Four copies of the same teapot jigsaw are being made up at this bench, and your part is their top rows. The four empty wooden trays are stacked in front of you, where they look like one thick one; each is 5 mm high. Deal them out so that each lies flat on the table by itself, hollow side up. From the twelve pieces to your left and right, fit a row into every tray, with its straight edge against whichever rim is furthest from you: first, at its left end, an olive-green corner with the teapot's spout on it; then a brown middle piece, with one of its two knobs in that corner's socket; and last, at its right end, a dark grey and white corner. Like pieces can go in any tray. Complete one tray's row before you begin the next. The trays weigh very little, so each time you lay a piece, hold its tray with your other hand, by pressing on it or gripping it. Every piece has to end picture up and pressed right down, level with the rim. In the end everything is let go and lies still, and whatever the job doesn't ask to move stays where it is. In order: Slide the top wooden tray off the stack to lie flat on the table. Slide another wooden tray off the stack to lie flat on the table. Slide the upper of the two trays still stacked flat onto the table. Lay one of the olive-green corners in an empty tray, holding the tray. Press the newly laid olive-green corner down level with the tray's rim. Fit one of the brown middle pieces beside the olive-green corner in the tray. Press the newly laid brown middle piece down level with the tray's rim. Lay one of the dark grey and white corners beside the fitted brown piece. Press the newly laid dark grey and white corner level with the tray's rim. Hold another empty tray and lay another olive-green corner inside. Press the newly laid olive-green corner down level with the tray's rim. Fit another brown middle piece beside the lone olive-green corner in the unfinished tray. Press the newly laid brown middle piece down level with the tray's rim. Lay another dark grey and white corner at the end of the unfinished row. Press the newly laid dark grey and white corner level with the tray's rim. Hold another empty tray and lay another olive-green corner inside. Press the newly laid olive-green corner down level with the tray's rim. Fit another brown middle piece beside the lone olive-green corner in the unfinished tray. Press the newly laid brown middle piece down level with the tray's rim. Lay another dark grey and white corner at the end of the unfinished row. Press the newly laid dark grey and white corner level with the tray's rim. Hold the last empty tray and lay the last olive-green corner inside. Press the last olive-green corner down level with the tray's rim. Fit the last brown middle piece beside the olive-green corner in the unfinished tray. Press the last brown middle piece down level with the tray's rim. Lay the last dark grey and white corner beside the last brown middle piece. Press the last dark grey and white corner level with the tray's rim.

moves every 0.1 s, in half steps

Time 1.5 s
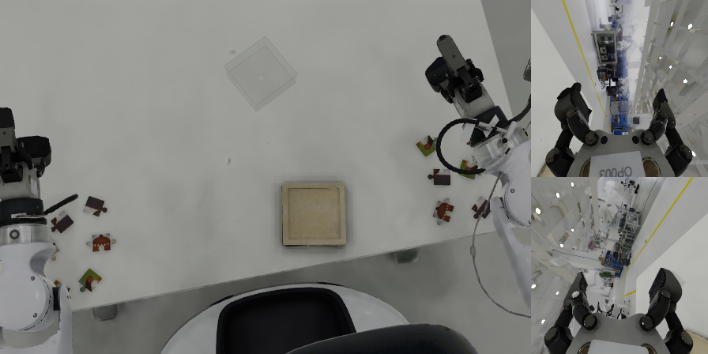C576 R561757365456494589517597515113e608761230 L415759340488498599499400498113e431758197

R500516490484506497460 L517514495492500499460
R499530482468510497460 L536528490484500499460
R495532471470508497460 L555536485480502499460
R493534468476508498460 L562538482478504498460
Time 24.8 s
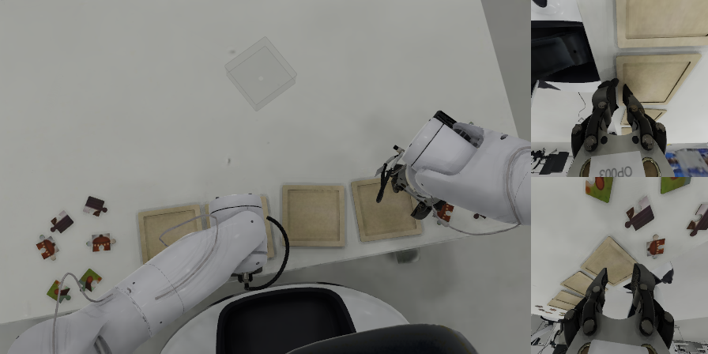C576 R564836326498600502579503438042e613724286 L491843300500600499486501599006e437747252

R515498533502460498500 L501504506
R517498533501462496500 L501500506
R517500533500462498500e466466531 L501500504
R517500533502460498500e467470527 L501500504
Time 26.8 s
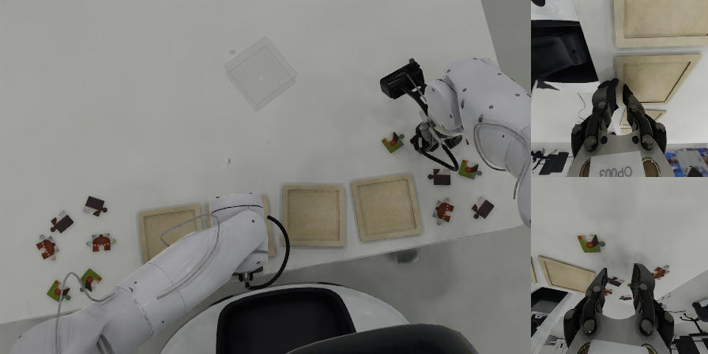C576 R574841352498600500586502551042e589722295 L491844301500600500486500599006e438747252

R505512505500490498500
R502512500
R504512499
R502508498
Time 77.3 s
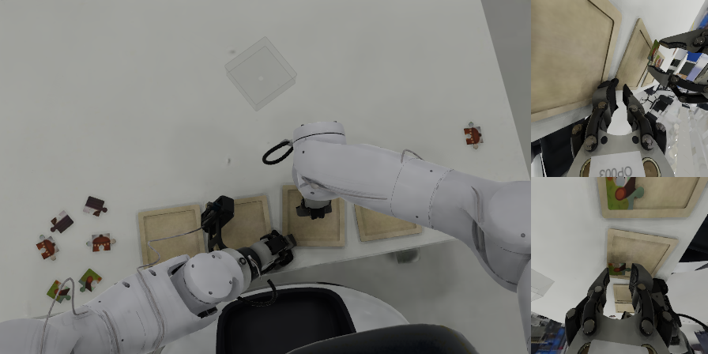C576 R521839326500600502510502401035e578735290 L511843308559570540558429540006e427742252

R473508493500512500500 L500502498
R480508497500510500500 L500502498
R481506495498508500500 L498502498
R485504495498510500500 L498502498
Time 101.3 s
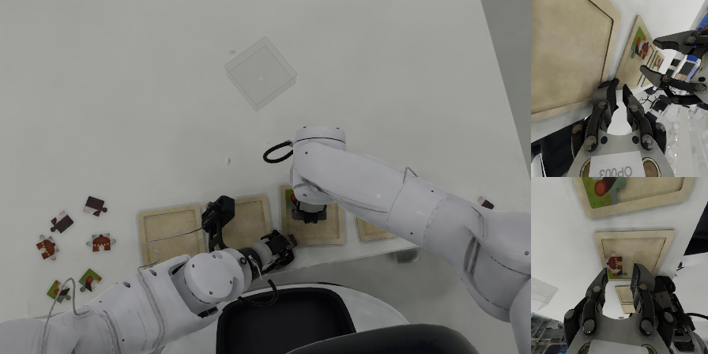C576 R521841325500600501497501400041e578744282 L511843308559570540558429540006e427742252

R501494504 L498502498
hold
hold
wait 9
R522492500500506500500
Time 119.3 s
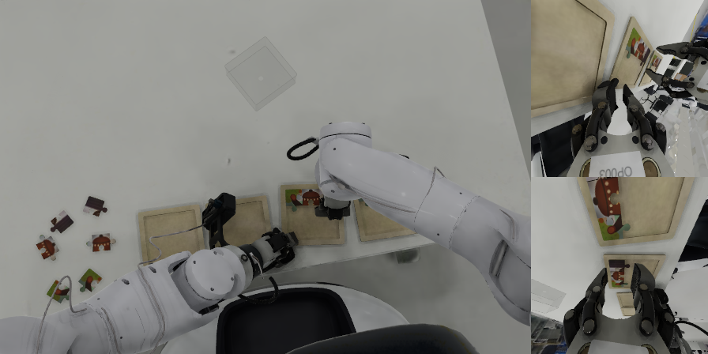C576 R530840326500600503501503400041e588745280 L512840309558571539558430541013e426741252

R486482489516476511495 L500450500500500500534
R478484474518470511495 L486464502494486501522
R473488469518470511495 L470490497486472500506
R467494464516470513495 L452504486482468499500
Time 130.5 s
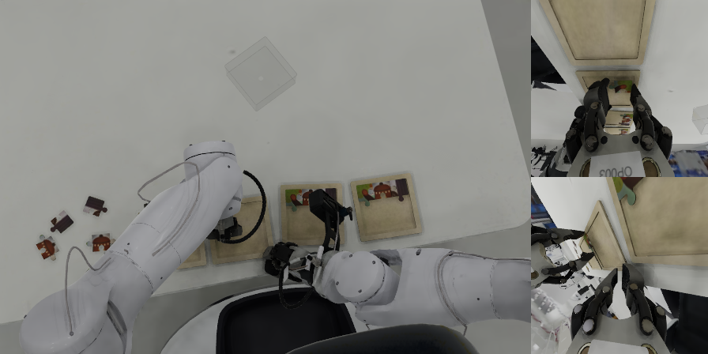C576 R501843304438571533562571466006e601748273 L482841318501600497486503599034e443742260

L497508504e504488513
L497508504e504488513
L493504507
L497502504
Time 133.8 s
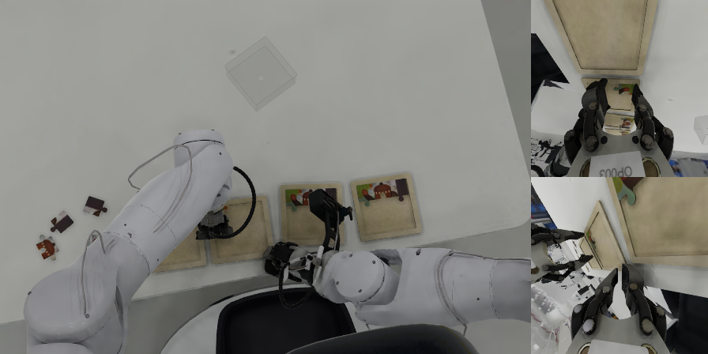C576 R501843304437571533562571466006e601748273 L478842317501599489486511598040e444736266

R500500498 L500488510e500482514
L501492506e500484512
L495496507
hold
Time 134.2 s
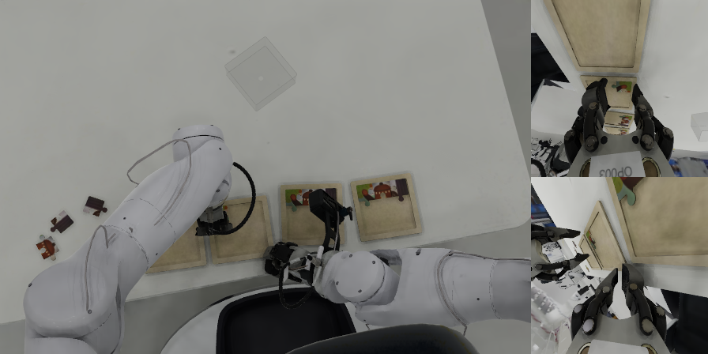C576 R501843304438571533562571466006e601748273 L478840318501599489486511598040e443734267

hold
hold
L479490494
L457482491502500500500
L433482491
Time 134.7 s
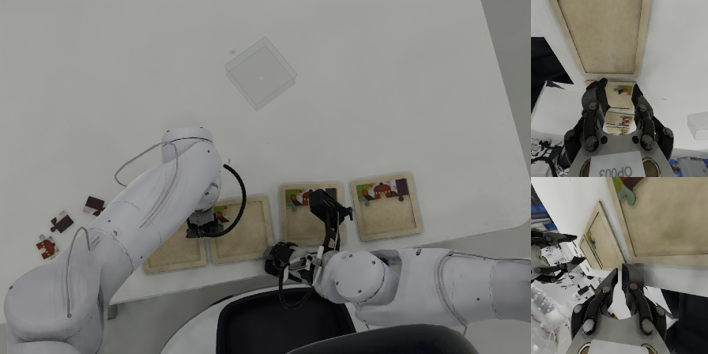C576 R501843304438571533562571466006e601748273 L472838317501599490487510599040e437733266

L429484488504502501500
L427486488
L455492490
L455502490502500500500
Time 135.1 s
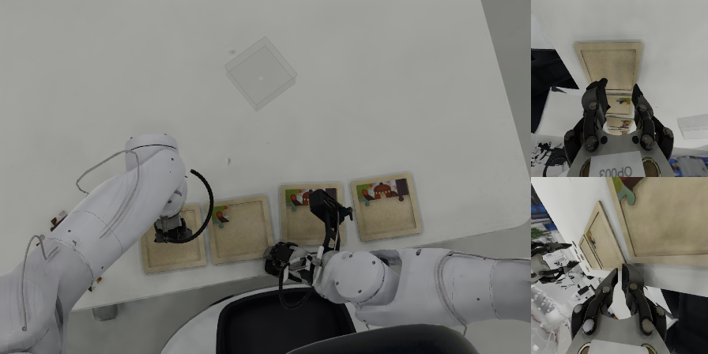C576 R501843304438571533562571466006e601748273 L461836315500600491487508599040e427730263

L445508487504502499500
L424512483e458482483
L454508486e477482494
L451504492502502502500
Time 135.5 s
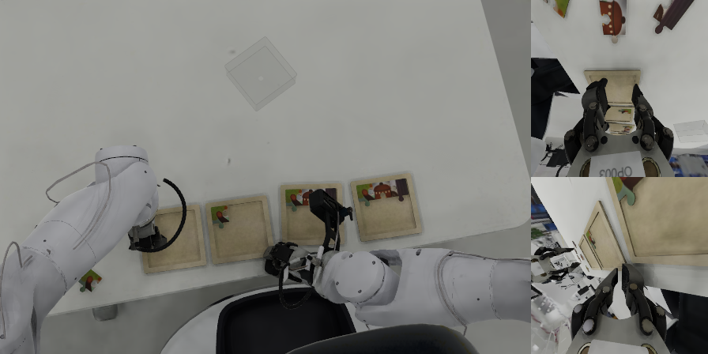C576 R501843304438571533562571466006e601748273 L450838313501600494488506599040e420727260

L443506490
L422510483502502502500
L453506490
L459506489
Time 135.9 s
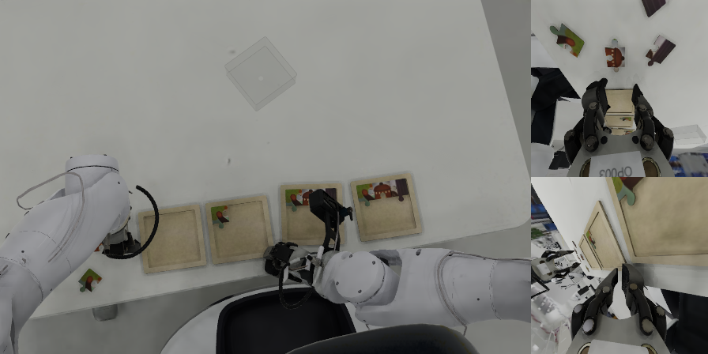C576 R501843304438571533562571466006e601748273 L439839311501600495490505599040e415726257

L461508489502500500500
L449508488
L462508488e488486498
L477506492e493484503
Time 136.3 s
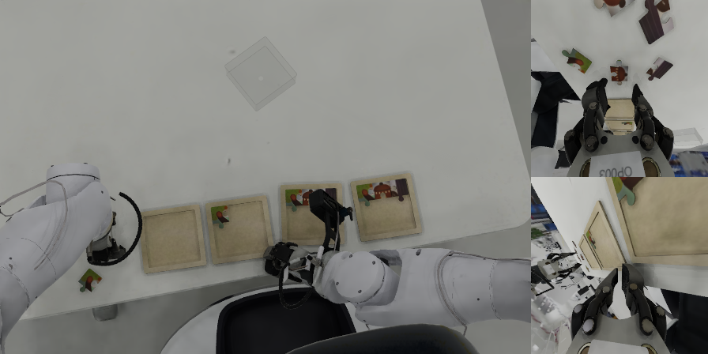C576 R501843304438571533562571466006e601748273 L432841309501600496490504599040e413724255

L476502498502502502500
L480504499
L480506497
L482506497
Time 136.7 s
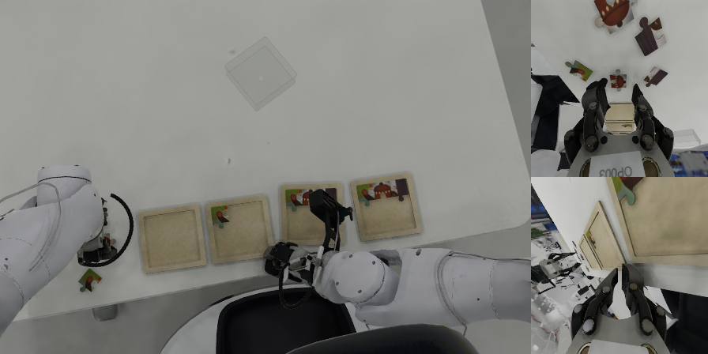C576 R501843304438571533562571466006e601748273 L429841309500600497491503600040e413723255

L483506493
L485506493
L491508494e501492506
L495510495e505492509
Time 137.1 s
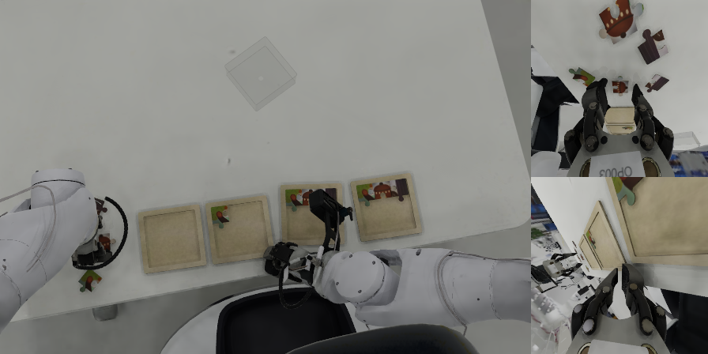C576 R501843304438571533562571466006e601748273 L427843308500600496490504599040e413723256

L498504500
hold
hold
hold
L500502502502500500495
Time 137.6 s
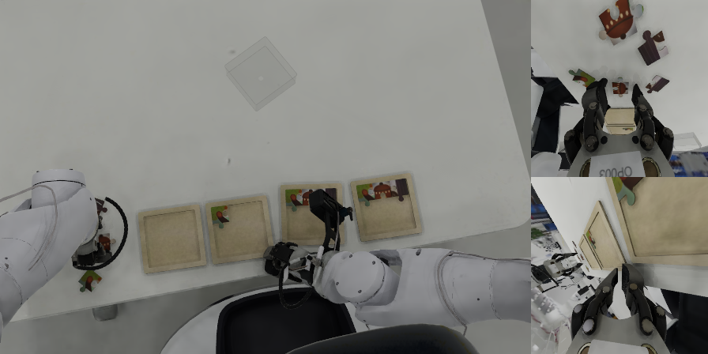C576 R501843304438571533562571466006e601748273 L426843308500600496490504599040e413723256

L500504502502500500495
L500506498500500500495
L500510498500500500495
L498510498
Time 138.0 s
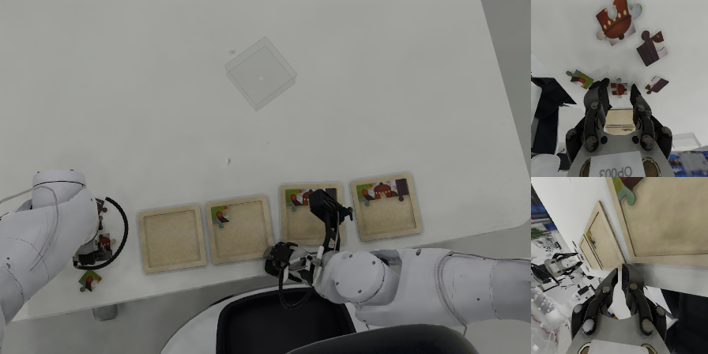C576 R501843304438571533562571466006e601748273 L426844309500600497490503600033e413723256

L498508498
L500506498
Le505496507
Le503494507
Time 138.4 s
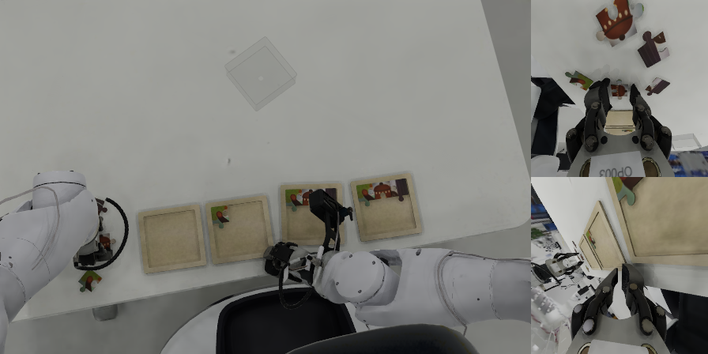C576 R501843304438571533562571466006e601748273 L426845309500600497490503599032e414723257

hold
hold
hold
L500502498500500500495
L500502498500500500495
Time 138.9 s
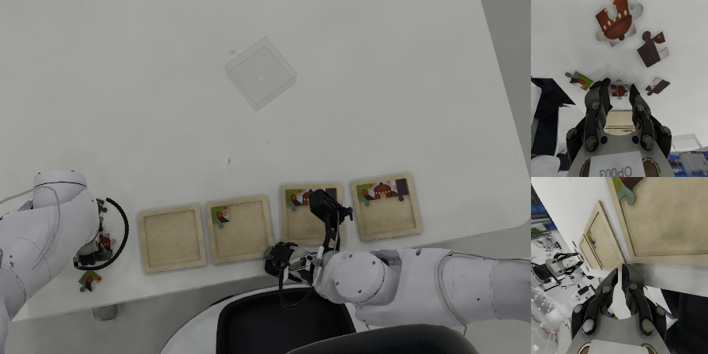C576 R501843304438571533562571466006e601748273 L426845309500600497491503600030e414723257

L500502498500500500495
L500502498500500500495
L500502498500500500495
L500502500500500500495
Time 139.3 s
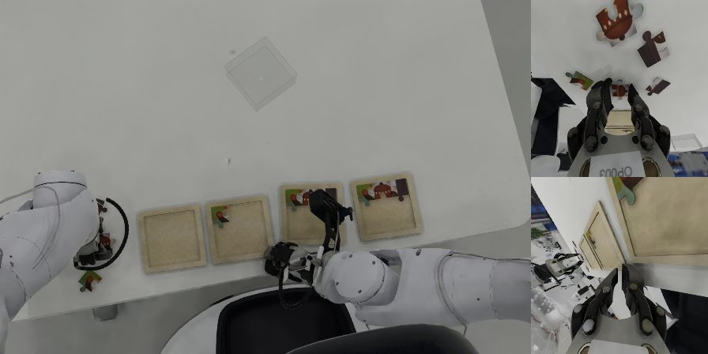C576 R501843304438571533562571466006e601748273 L426845308500600497491503600025e414723257

L500502500500500500495
L500502500500500500495
L500502498500500500495
L500494498500500500508
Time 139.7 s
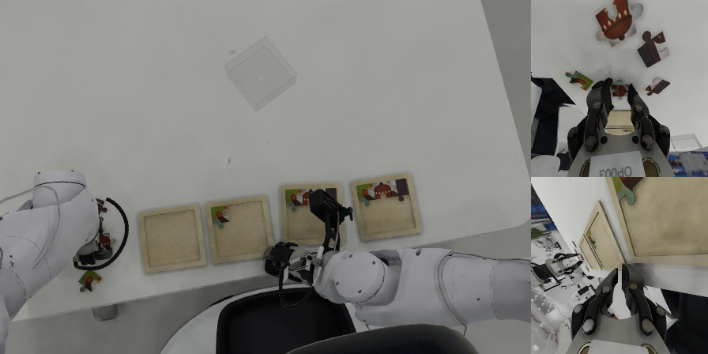C576 R501843304438571533562571466006e601748273 L427845308500600497491503600024e414723257

L500486498
L519478505
L540474513
L564476517
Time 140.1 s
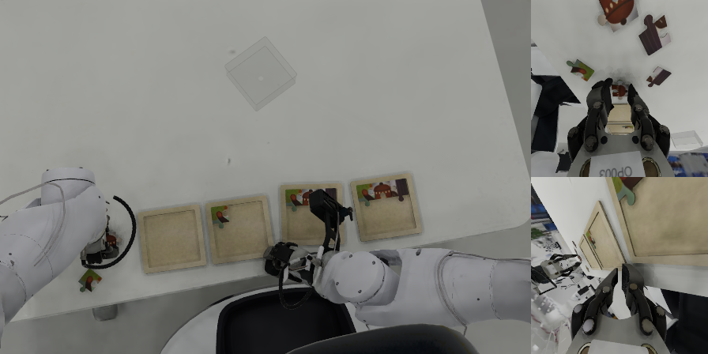C576 R501843304438571533562571466006e601748273 L430842308499600497490503599024e413721258

L574480518502498498500
L574482518
L576486519
L576490519
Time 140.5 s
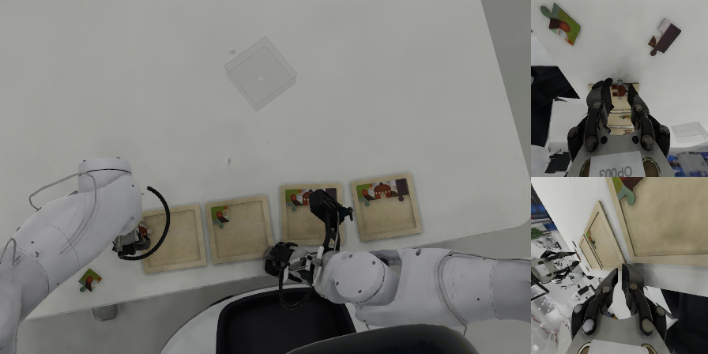C576 R501843304438571533562571466006e601748273 L443839311499600497489503599024e417722261

L574492516
L575496514
L574498516500498498500
L572498516
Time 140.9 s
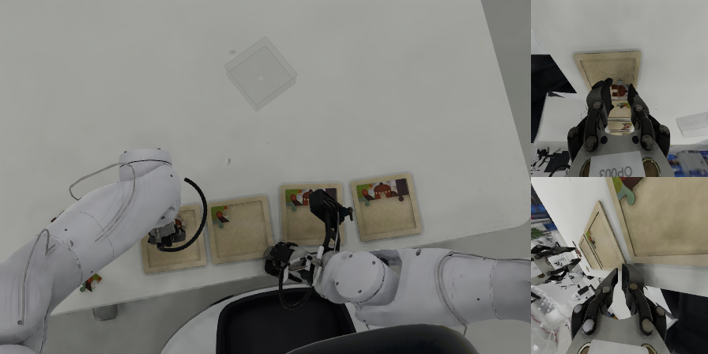C576 R501843304438571533562571466006e601748273 L460838315500600497488502599024e426724265

L570500516
L572500516
L570500516
L564502515
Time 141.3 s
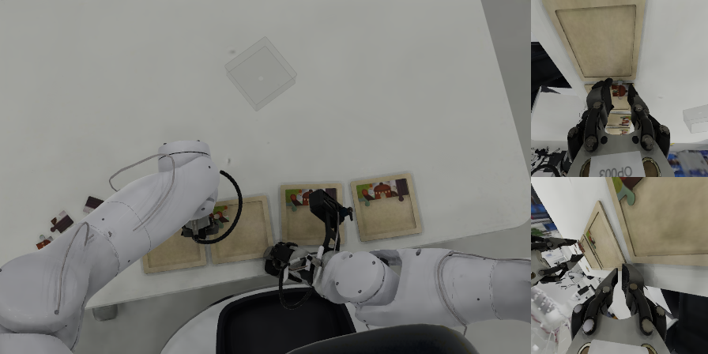C576 R501843304438571533562571466006e601748273 L474838318500600498488502599024e435727269

L557506512500498500500
L547506510
L537504508
L527504507e527516498
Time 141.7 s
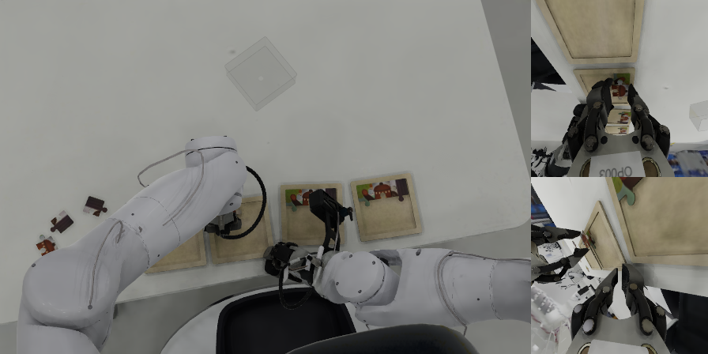C576 R501843304438571533562571466006e601748273 L482840320499600498487502599024e443729270

L522506504e523516496
L520508501
L518504503
L515502505
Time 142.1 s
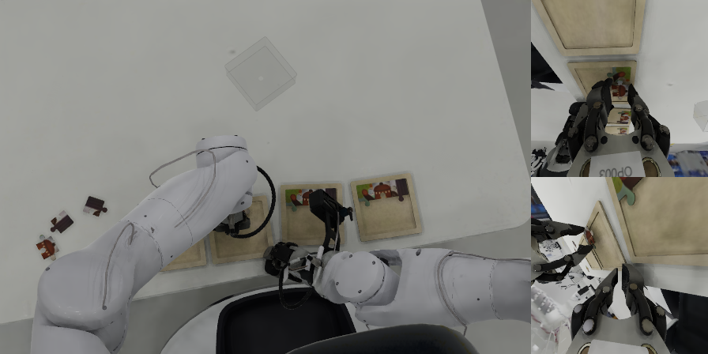C576 R501843304438571533562571466006e601748273 L485841320500600498487502599024e446731270

L510506504
L504508503
L500508500
L500508500
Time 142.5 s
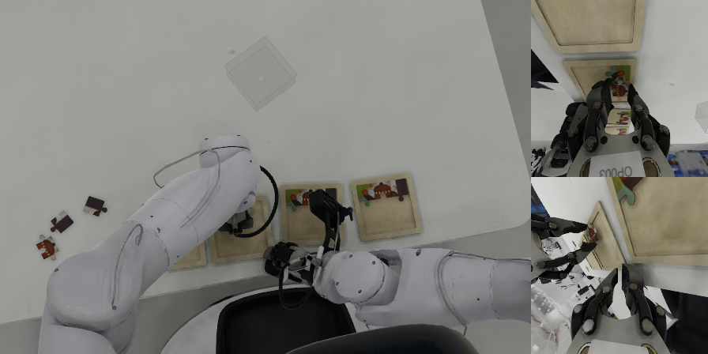C576 R501843304438571533562571466006e601748273 L487843320500600498487502599024e449732270

L500504500
hold
hold
hold
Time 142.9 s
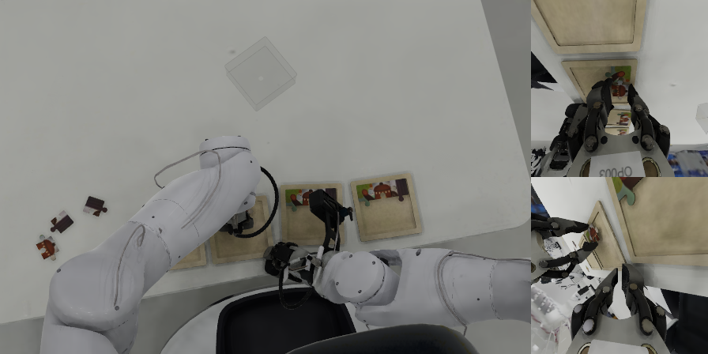C576 R501843304438571533562571466006e601748273 L487843320500600498487502599024e449733269

R500502500 L498500500500500500517
R500504500 L500500500500500500517
L500500500500500500511
hold
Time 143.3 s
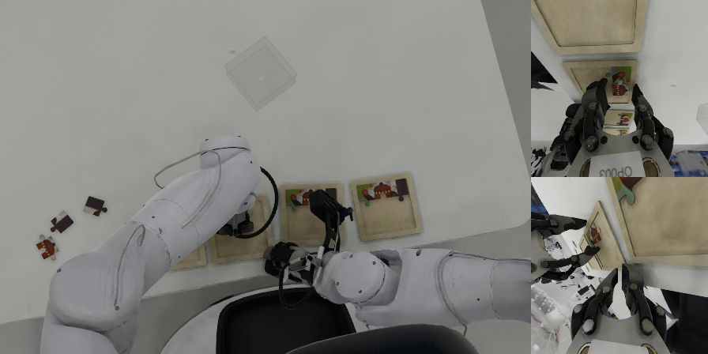C576 R501843304438571533562571466006e601748273 L487843320500600497487502599040e449733269

L500492502
L499486504
L509488483496500499500
L518492463492498499500
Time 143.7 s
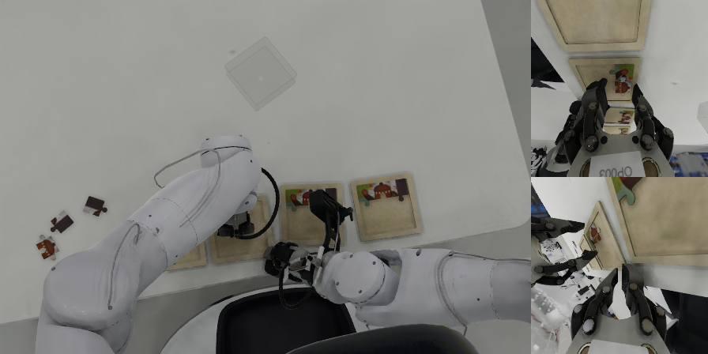C576 R501843304438571533562571466006e601748273 L487841318500600495487505599040e448732270

L517496470494500497500
L506504487
L501508496
L500510498
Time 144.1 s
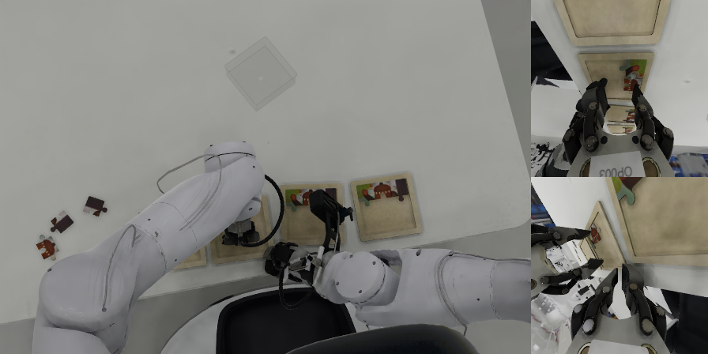C576 R501843304438571533562571466006e601748273 L489842315501600494487506599040e447732269

L500510500
L500510500
L500510500
L497506504
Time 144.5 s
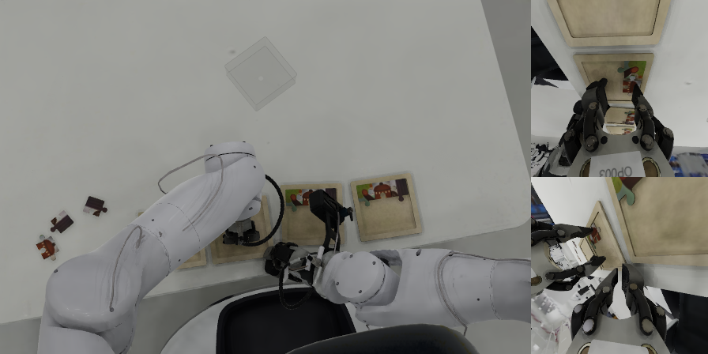C576 R501843304438571533562571466006e601748273 L489843316501600494487506599040e448733269

L497504506
L491504503
L488504500
L484504499
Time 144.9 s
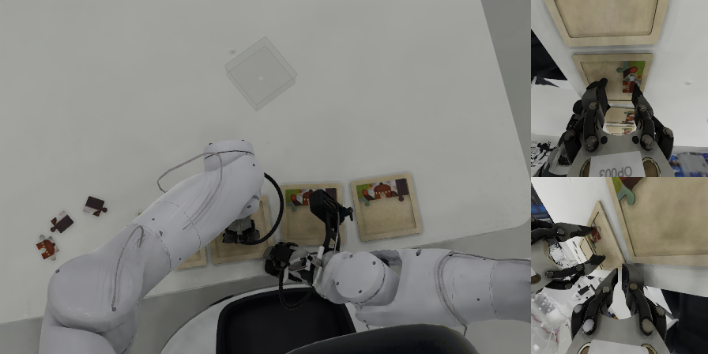C576 R501843304438571534562571466006e601748273 L489843316502600494487507599040e449733269

L480504501
L477502504
L478498509
L482496509
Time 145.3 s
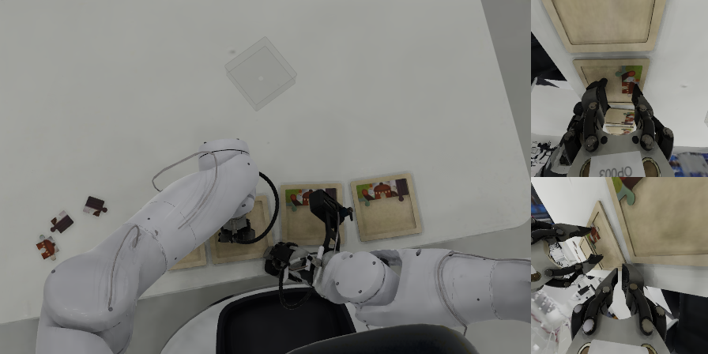C576 R501843304438571534562571466006e601748273 L487843317502600494487507599040e448733269

L486494512
R500502500 L494490509
R500500500 L496488512
L498488510
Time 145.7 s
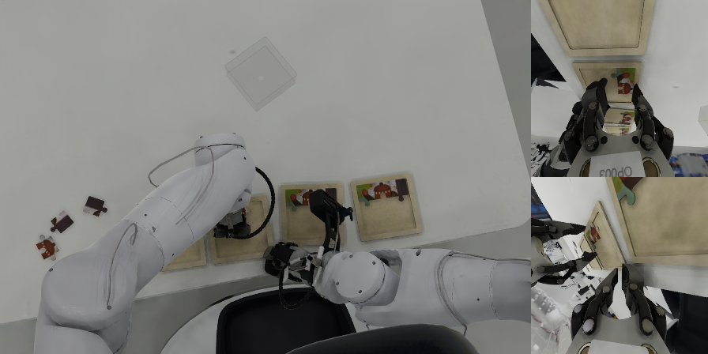C576 R501843304438571534562571466006e601748273 L485841318501600494487506599040e447732270

L499492508
L499496504
hold
hold
L483490503500482502500
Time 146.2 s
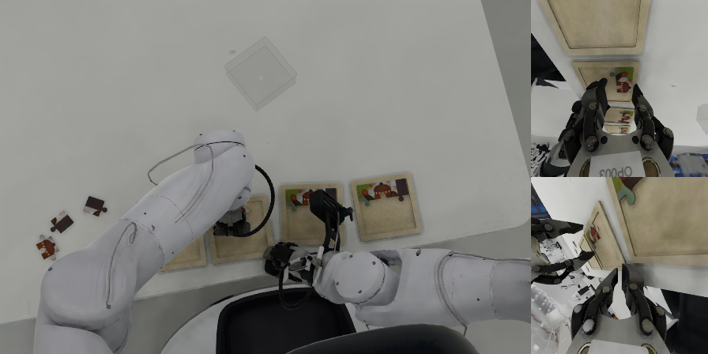C576 R501843304438571534562571466006e601748273 L485840319501600494484506599040e446731270

L465480504502466502500
L444478507502464500500
L434480507500468498500
L442486507502476500500
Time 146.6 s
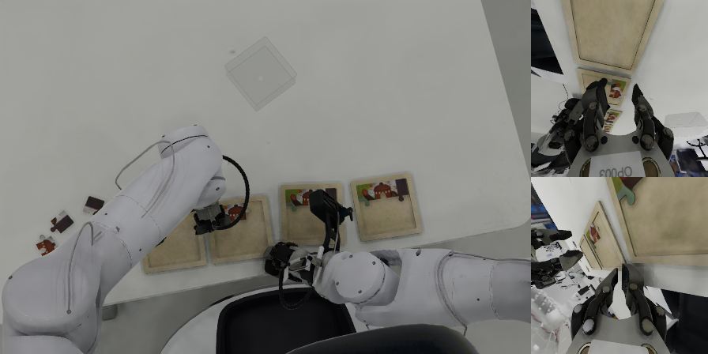C576 R501843304438571534562571466006e601748273 L474837320501600495462505592040e437730268

L442490507502474500500
L439494504500470500500
L442496505500476502500
L445502503500476500500e475510480
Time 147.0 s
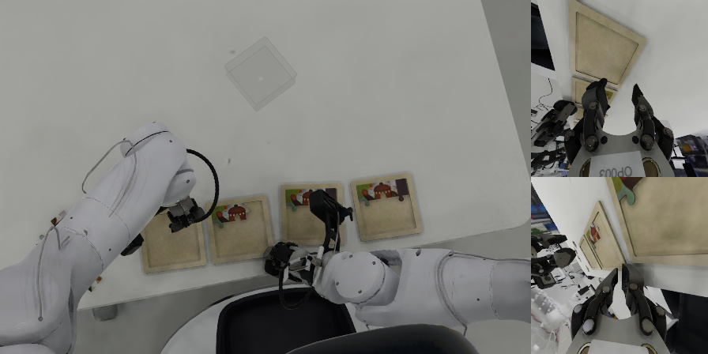C576 R501843304438571534562571466006e601748273 L464835321501600495447505585040e431729266

L437506504500470500500e474514475
L443508501500472500500
L443510501500474500500
L437512504500470500500
